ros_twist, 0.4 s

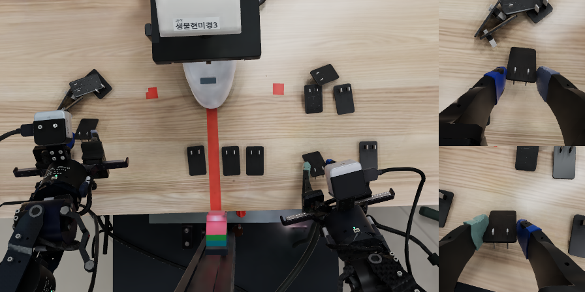R 156 -163 45, 72 20 -67, 22 -97 -5, 29. L 212 214 46, 61 5 -79, 6 -100 -2, 30. Camera 154 -29 714, 6 3 -100, -2 -100 -3

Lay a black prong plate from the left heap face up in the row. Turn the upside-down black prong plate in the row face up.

right_twist: {linear: {x: -0.002, y: 0.022, z: -0.008}, angular: {x: -0.19, y: 1.54, z: -0.13}}
right_gripper: {position: 0.024}
left_twist: {linear: {x: -0.075, y: 0.017, z: 0.047}, angular: {x: 0.00, y: 1.41, z: 0.07}}
left_gripper: {position: 0.024}
